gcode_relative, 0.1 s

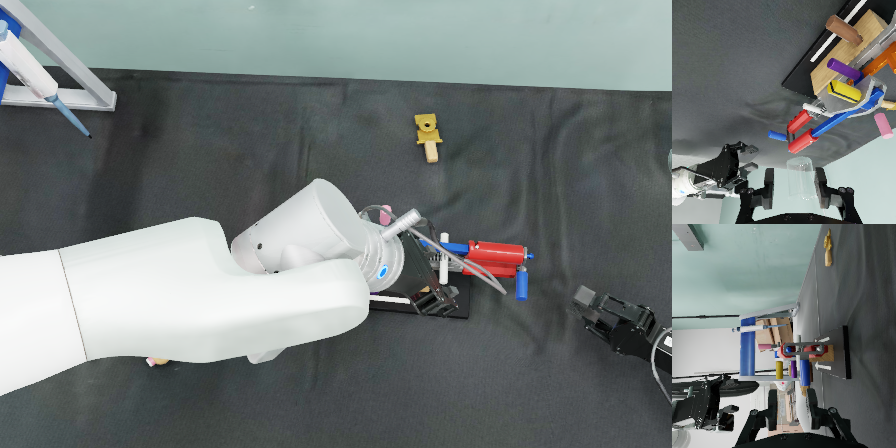R 489 -200 103, 49 87 -5, 0 -5 -100, 27. L 471 -25 199, 30 -45 -84, 87 49 5, 39. Camera 141 45 955, 45 4 -89, 8 -100 0

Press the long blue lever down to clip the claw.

T1 G91 G1 X0.1 Y-0.5 Z0.2 A0.0 B0.0 C0.0 S28.0
T2 G91 G1 X-0.1 Y0.7 Z0.3 A0.0 B0.0 C0.0 S40.0
